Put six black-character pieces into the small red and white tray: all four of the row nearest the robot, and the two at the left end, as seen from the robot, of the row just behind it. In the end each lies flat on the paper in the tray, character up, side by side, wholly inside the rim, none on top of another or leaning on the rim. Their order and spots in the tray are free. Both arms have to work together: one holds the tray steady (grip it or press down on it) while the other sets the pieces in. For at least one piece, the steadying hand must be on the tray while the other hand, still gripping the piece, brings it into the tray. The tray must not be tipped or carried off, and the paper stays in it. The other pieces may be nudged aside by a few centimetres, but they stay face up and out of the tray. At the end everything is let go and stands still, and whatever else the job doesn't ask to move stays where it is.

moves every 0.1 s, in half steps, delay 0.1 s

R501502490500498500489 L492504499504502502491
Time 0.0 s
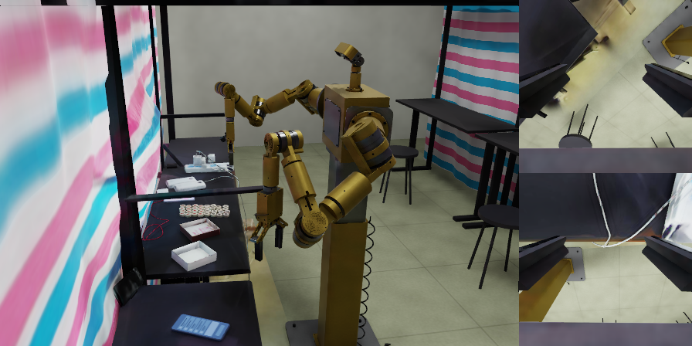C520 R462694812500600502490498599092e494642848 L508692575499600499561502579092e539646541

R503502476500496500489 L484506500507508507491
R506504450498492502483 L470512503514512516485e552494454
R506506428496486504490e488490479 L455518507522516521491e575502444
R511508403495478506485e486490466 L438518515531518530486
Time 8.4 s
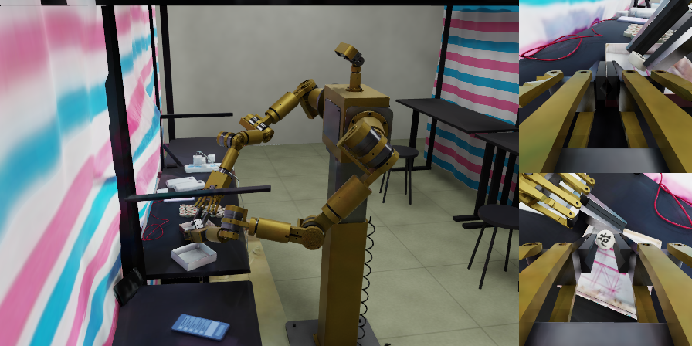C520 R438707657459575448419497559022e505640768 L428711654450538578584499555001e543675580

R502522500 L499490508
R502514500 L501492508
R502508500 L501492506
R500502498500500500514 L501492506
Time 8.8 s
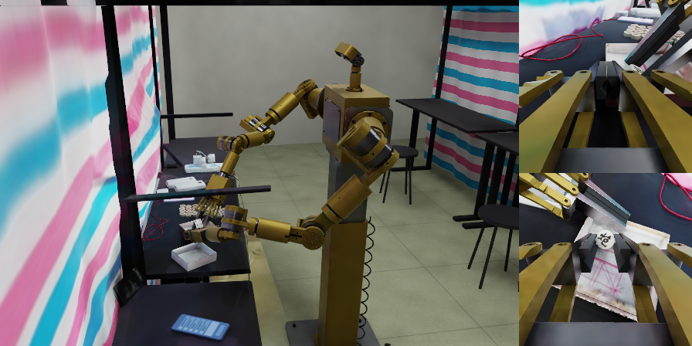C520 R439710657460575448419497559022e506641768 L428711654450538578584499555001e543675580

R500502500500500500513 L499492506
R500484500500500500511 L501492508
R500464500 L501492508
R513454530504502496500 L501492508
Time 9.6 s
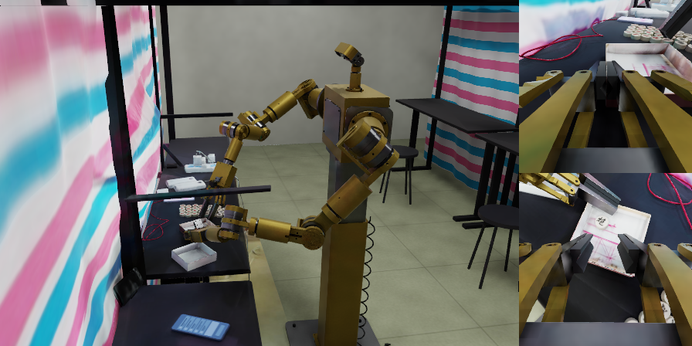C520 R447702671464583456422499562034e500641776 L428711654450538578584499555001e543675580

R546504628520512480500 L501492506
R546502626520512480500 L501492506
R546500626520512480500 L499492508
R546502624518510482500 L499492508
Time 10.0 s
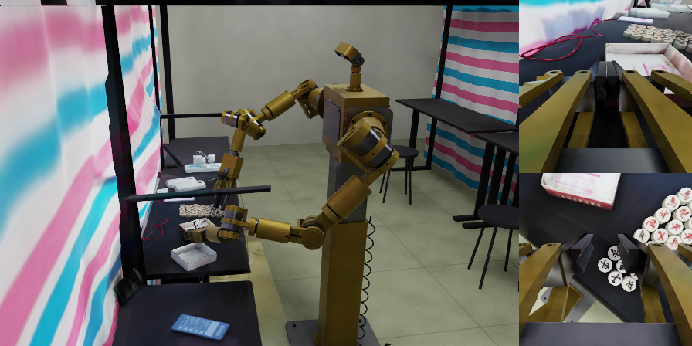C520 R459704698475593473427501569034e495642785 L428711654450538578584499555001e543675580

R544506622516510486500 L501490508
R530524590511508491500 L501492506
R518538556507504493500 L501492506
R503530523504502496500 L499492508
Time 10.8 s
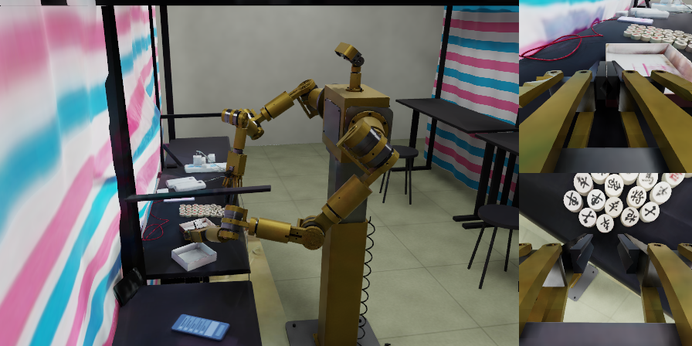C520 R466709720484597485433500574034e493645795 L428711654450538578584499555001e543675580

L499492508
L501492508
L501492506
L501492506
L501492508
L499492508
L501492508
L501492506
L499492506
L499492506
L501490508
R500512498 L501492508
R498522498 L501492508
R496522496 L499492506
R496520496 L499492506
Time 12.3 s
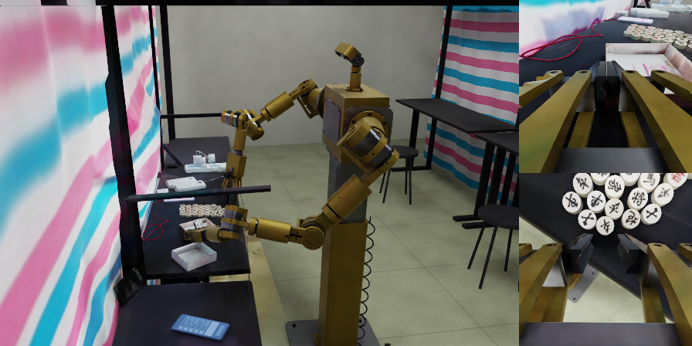C520 R465711719483597484432500574034e493645795 L428711654450538578584499555001e543675580

R495512493 L501492508
R491506493 L501492508
R489502491 L501492508
R491502491 L501492506
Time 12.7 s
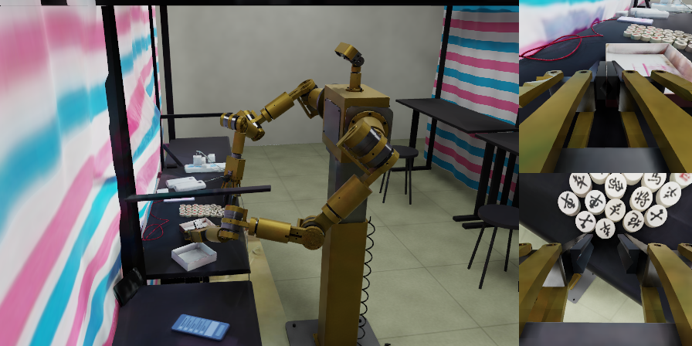C520 R464714718484597485432500574034e494646794 L428711654450538578584499554001e543675580

R491500491 L501490506
R493498491 L499490508
R495498493 L499492508
R496500496 L501494508
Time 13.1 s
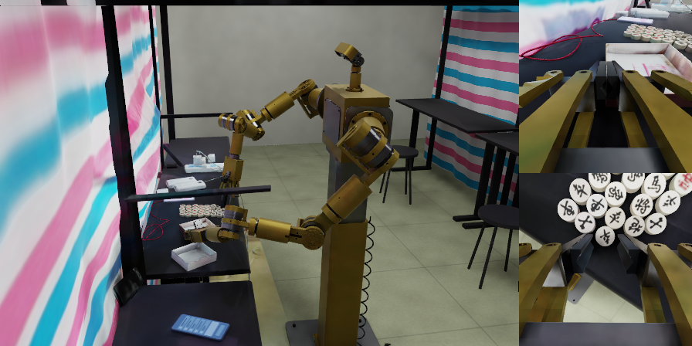C520 R462714717484597485432500574034e494645792 L428711654450538578584499555001e543675580

R498500498500500500479 L501492506
R500500498500500500479 L501492506
R500482500500500500486 L499492508
R500462500500498500490 L501492508
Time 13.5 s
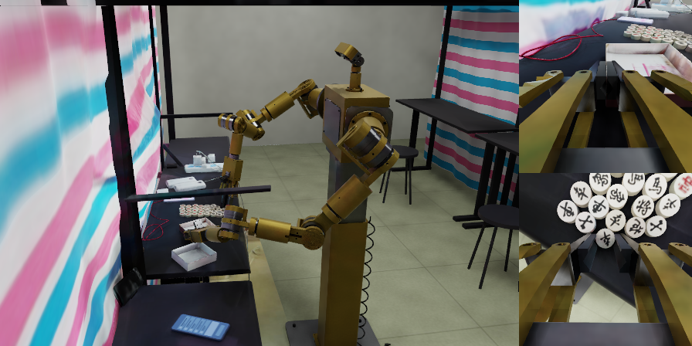C520 R462714716484598485432500574024e494644792 L428711654450538578584499555001e543675580

R488440466489484507490 L501492508
R480426433480472514490 L501492506
R471454402472460519490 L499492506
R464484379465452522490 L499492506
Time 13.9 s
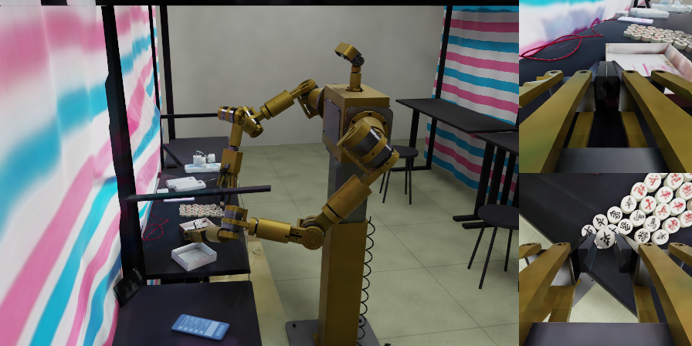C520 R459702705480594472421502562024e492641792 L428711654450538578584499555001e543675580

R467502381465450522490 L501492508
R469506386467450520490 L501492508
R467508381468454518490 L501492508
R468508376468456518490 L501492506
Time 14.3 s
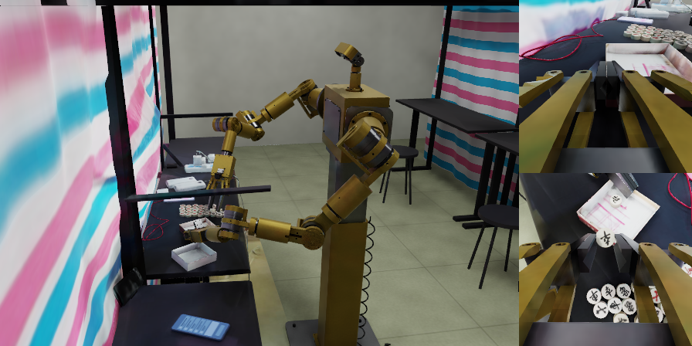C520 R451700679482579442403497526024e494646793 L428711654450538578584499555001e543675580

R477514399479470512490 L501492506
R487520424488484503490 L499492506
R497518457494492501490 L501492508
R504518484 L501490508
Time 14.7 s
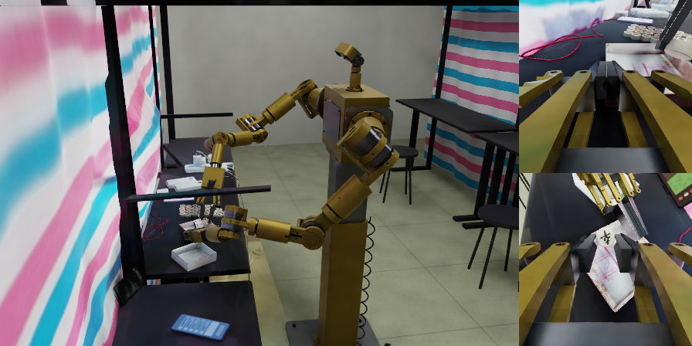C520 R446703661489569428401490506024e498645783 L428711654450538578584499555001e543675580

R502512498 L499492508
R502504500 L499492508
L501492508
L501492506
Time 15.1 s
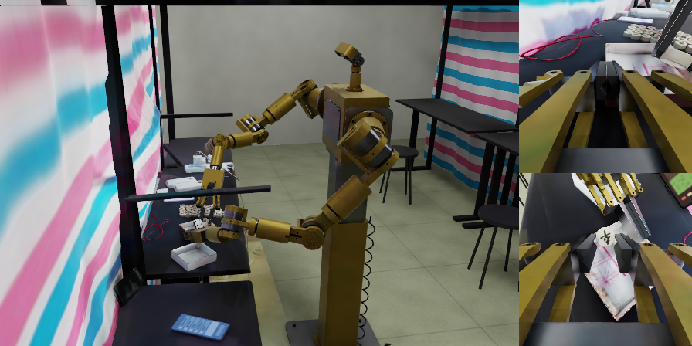C520 R446704660489568428401491506024e498645782 L428711654450538578584499555001e543675580

L501492506
L501492506
L501492508
L499494506
L500496502
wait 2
R502512500
R504524500
R506528501
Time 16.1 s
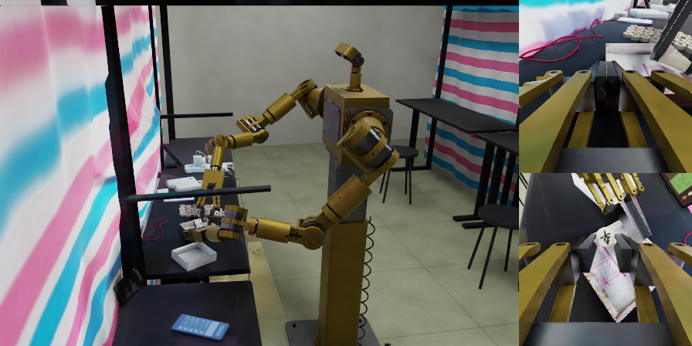C520 R446706660489568428401490507024e499646782 L428710654450538578584499554001e543675580

R504526500
R502516500
R502508500
R500502500500500500514
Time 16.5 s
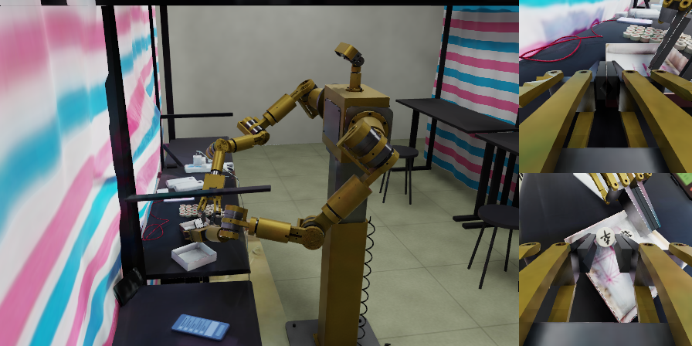C520 R447710660489568428401491507024e500647782 L428710654450538578584499554001e543675580

R500502498500500500511
R500486498500500500509
R500468500
R508456521504510496500
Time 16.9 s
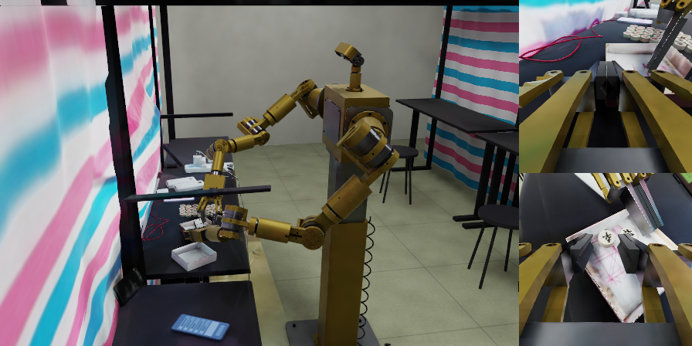C520 R448709660490568428401492507034e500647782 L428710654450538578584499554001e543675580

R513450544511520491500
R525470577519532488500
R533492600526546485500
R534502603528548485500
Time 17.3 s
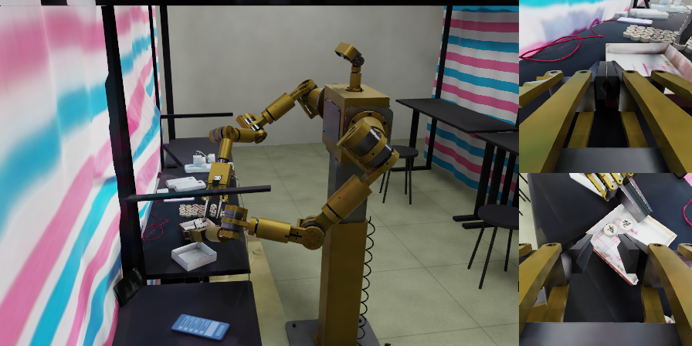C520 R453702671483577439404501527034e496646788 L428710654450538578584499554001e543675580

R535500595528548483500
R536496589526548483500
R538496587526548481500
R542500593526546481500
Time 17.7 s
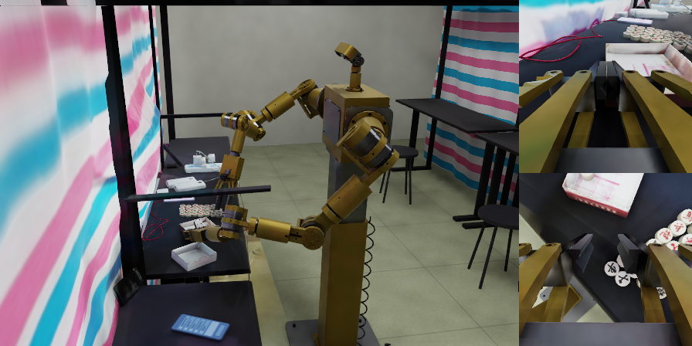C520 R461704693477591465421504562034e495644788 L428710654450538578584499554001e543675580

R545504598524546481500
R532520568518532488500
R518536538511518493500
R503526512504508496500
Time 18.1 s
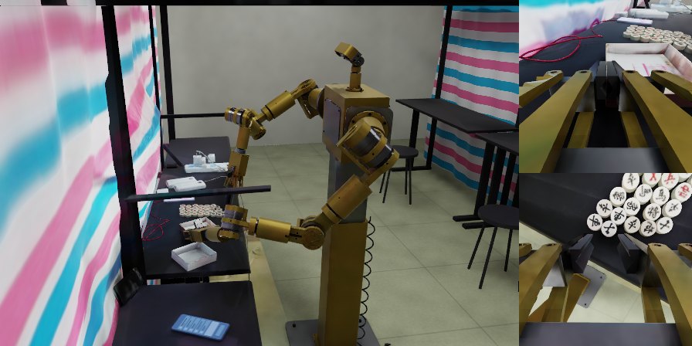C520 R468706710480597485442501582034e495642785 L428710654450538578584499554001e543675580

R492514497
R493504495
hold
hold
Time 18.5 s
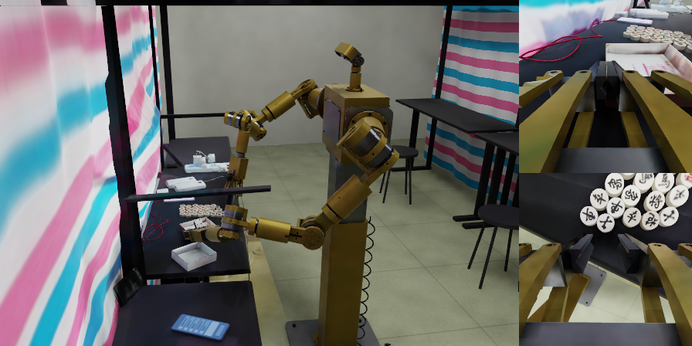C520 R468710711482597487444500583034e496643784 L428710654450538578584499554001e543675580

hold
R496508498
R493516495
R494520497
R494520497
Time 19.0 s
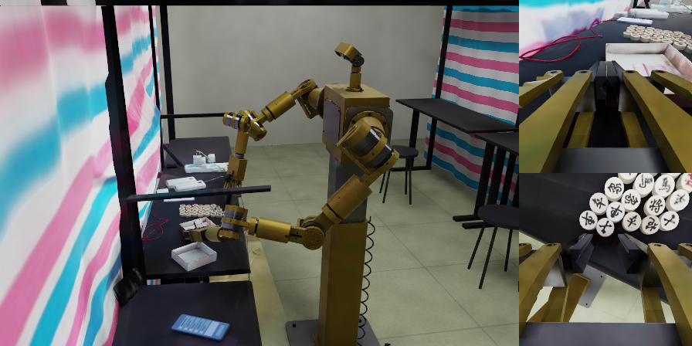C520 R466711710481597487444500583034e496643784 L428710654450538578584499554001e543675580

R493512495
R491504493
R491500491
R491500493
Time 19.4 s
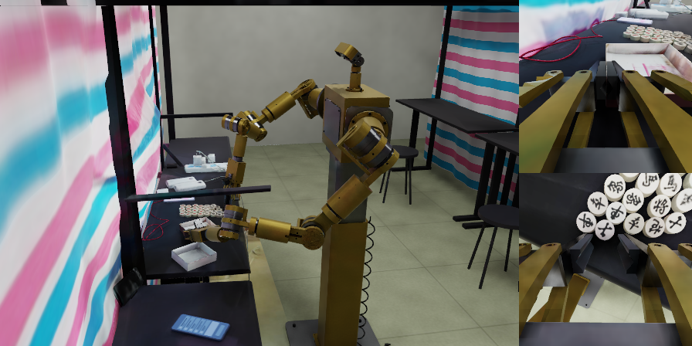C520 R465714709482597487444500583034e497643783 L428710654450538578584499554001e543675580

R491500493
R491500493
R494500495
R496498498
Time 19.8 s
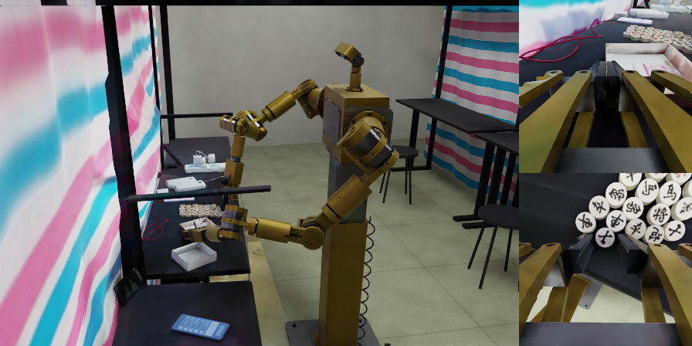C520 R463714708482597487444500583034e497642782 L428710654450538578584499554001e543675580

R498500498500502500478
R498500498500502500478
R500484500500500500486
R500468500500500500491
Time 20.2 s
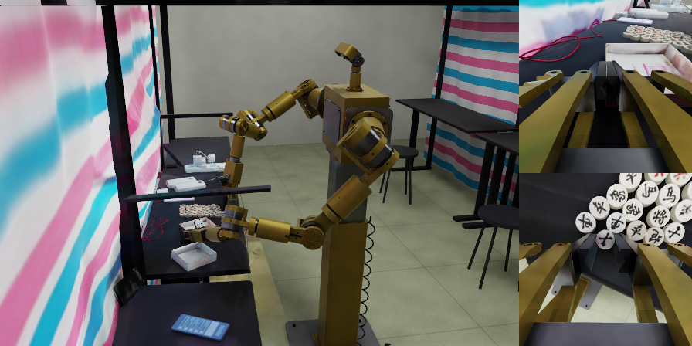C520 R462714708482598488445500583022e497641781 L428710654450538578584499554001e543675580

R484444478495494506491
R471426458488488513491
R446450427482482520490
R427482403479476526490
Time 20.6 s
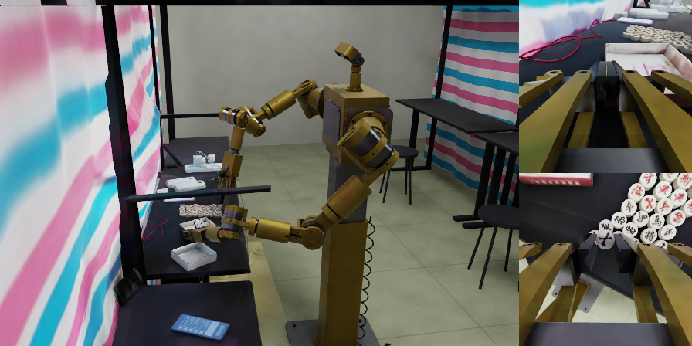C520 R458702701476595480439501580022e496638780 L428710654450538578584499554001e543675580

R427500399479476528490
R429502399477474528490
R431504401479476524490
R430506405481480522490
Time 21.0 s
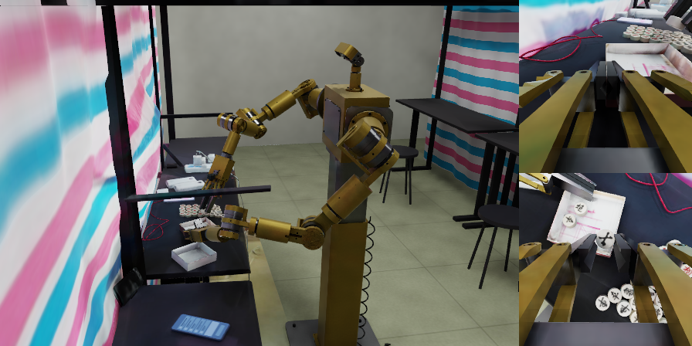C520 R441700679463583459425499566023e497639779 L428710654450538578584499554001e543675580

R448512424486486515490
R466520448493492507490
R485522472
R501522490
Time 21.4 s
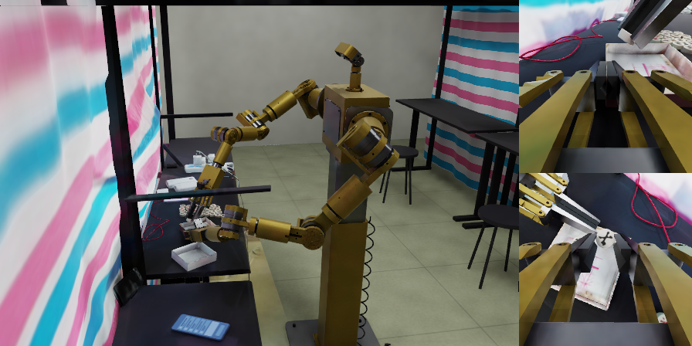C520 R431704665459576449419496559023e499639775 L428710654450538578584499554001e543675580

R502512498
R502504500
hold
hold
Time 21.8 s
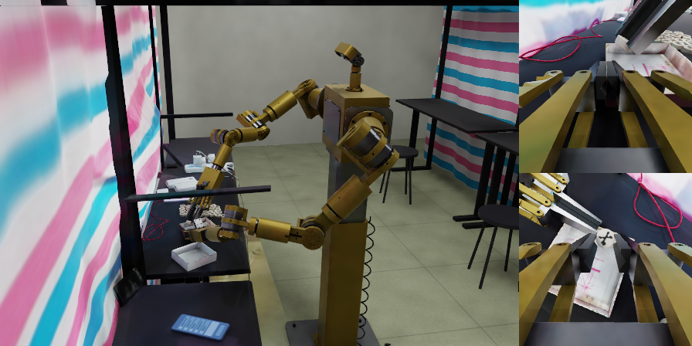C520 R431705664459576449419497559023e500639774 L428710654450538578584499554001e543675580

R498514502
R496526502
R498530502
R502526500
R504516498
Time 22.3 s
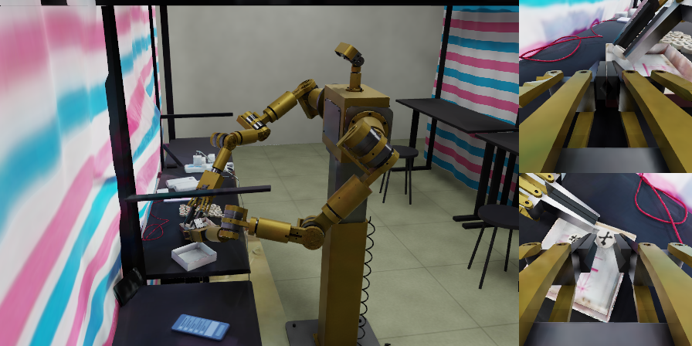C520 R430709664459575449419497559023e501640773 L428710654450538578584499554001e543675580

R502508500
R500504500498500500514
R500502500498500500512
R502484500500500500510
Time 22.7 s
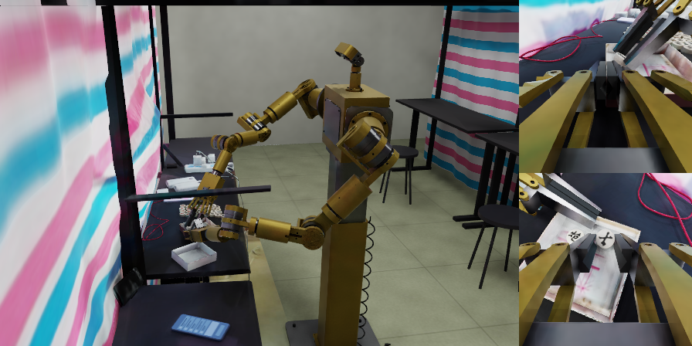C520 R431711664460575448419497559029e501641773 L428710654450538578584499554001e543675580

R500466500
R520456520503514494500
R539452543506528487500
R562468559510540481500
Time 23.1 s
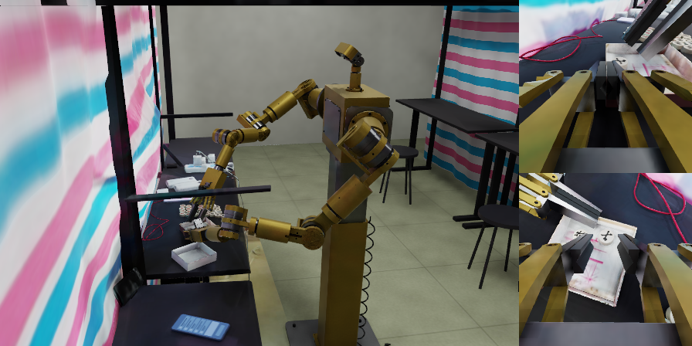C520 R434706668460578453424500565034e501640774 L428710654450538578584499554001e543675580

R578490575513550475500
R584496572515552474500
R583498568515554474500
R589498569513552473500
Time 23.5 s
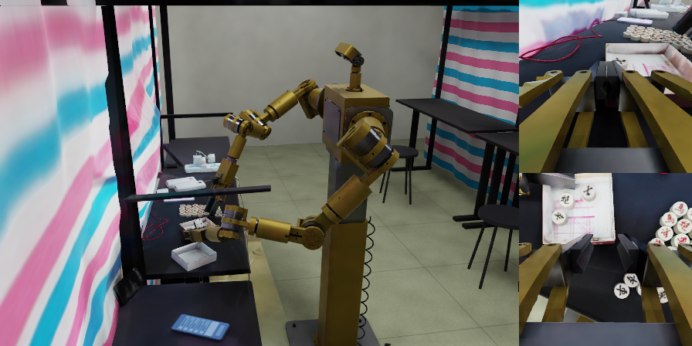C520 R450704685462590477455503589034e502637770 L428710654450538578584499554001e543675580

R592502575513550473500
R566518556508536481500
R543534531505522489500e502508502
R514530516503510494500e495500506
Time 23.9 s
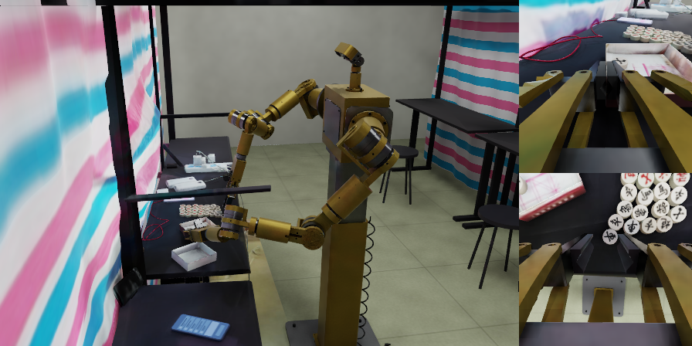C520 R465706698473596495486501599034e505635765 L428710654450538578584499554001e543675580

R487512505
R486504500
R496502502
hold
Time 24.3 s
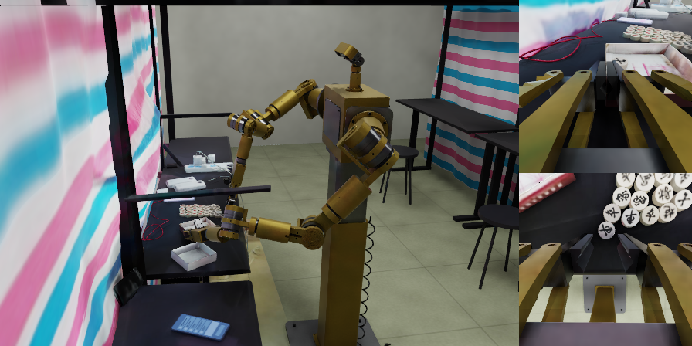C520 R465709699474597496488501599034e505635765 L428710654450538578584499554001e543675580

hold
R498508502
R494518503502500498500
R492520503
R494518501
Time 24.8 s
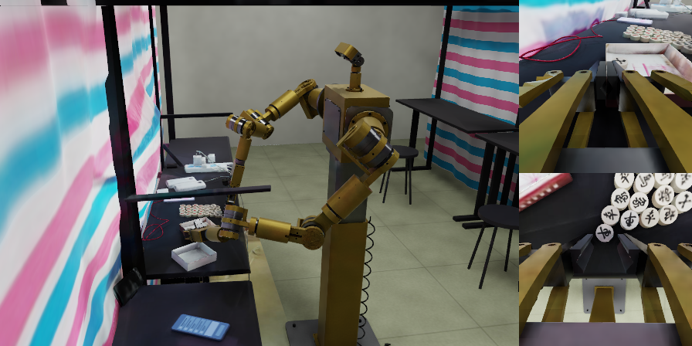C520 R464712700475597497489500599034e505635766 L428710654450538578584499554001e543675580

R494510499
R494504499
R492502499
R490500497
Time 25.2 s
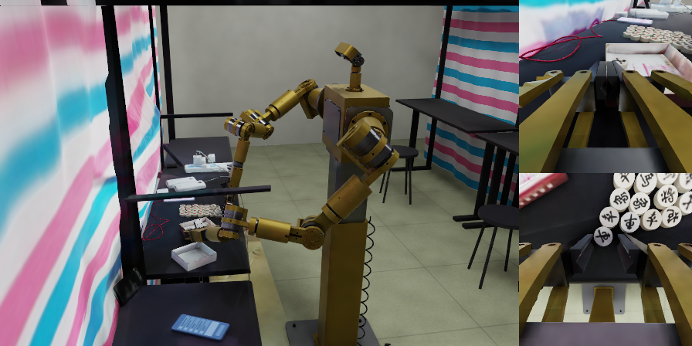C520 R462714700475597497489500599034e505635765 L428710654450538578584499554001e543675580

R492498497
R496498500
R498500500500500500479e491492507
R498500500500500500479e491492507
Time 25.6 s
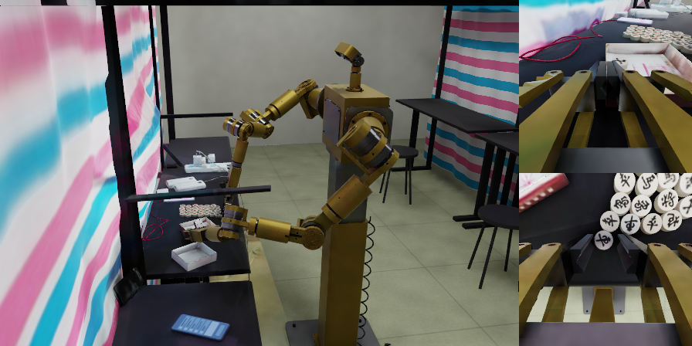C520 R462714699475597497488500599030e505634765 L428710654450538578584499554001e543675580

R496484502500500502486
R500472502500500500490
R488448484497484506490
R477426469492468513490
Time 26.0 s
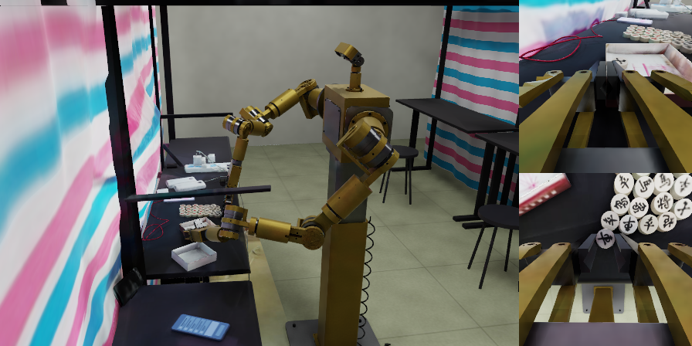C520 R461710699475597497486500599023e503632766 L428710654450538578584499554001e543675580

R462450449490456519490
R447482435489448523490
R449498434490448521490
R453502438490450521490
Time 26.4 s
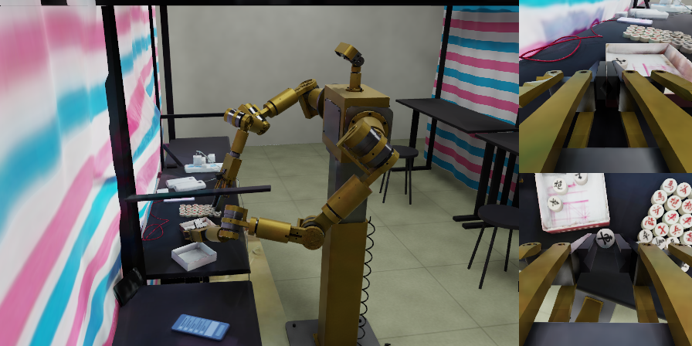C520 R453701686465591479453503588023e500632770 L428710654450538578584499554001e543675580

R449504436492450521490
R448506432492450519490
R456512445492464513490
R465518458495478507490
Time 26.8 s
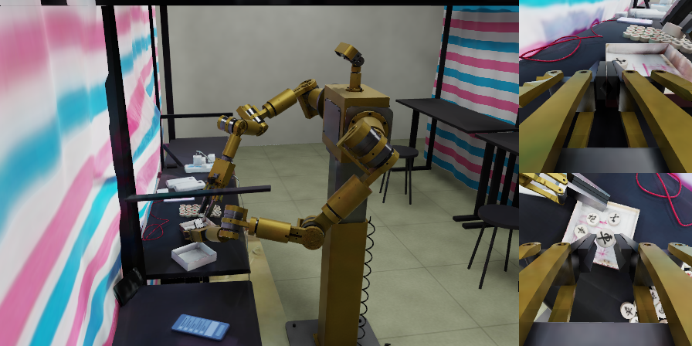C520 R443700671464583459423498564023e498634773 L428710654450538578584499554001e543675580

R482522478498490504490
R499522492
R502514498
R502506500
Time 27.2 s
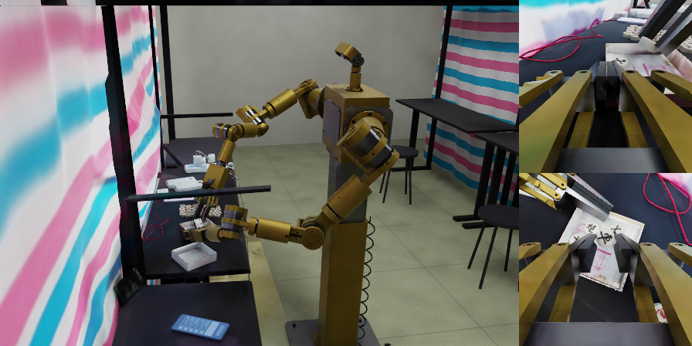C520 R439704667464582455419497558024e499634773 L428710654450538578584499554001e543675580

hold
hold
R500514502
R502526502
R502530502
